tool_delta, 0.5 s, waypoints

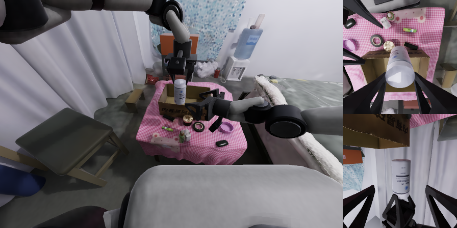R 91 252 319, -66 26 70, -73 0 -69, 89. L 34 201 377, 0 100 -1, -98 1 21, 47. Base. Camera 461, -1 72 70, 100 1 0

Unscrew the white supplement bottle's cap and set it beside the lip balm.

R499500500500500500500 L498495490500500501455 B500500500
